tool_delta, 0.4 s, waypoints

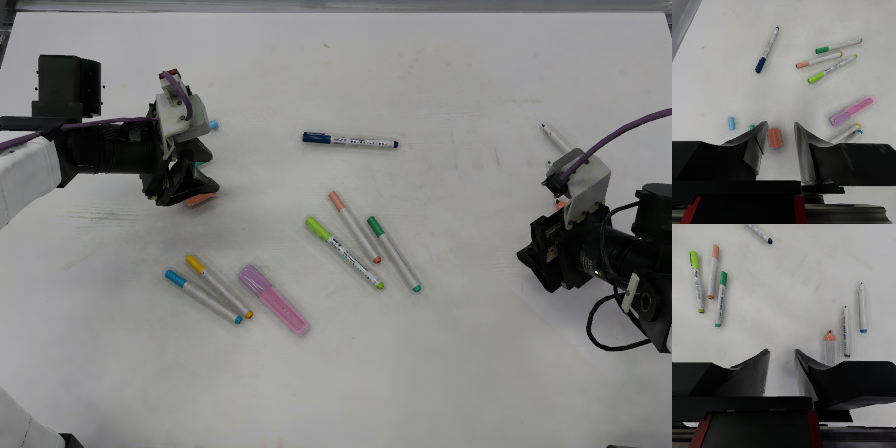R 256 728 296, -46 63 63, 82 2 58, 36. L -173 702 392, 81 53 26, 29 3 -96, 46. Camera 802, -1 91 41, 100 1 0

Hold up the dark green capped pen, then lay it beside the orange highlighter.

R524445525493503503501 L522554525473504510501
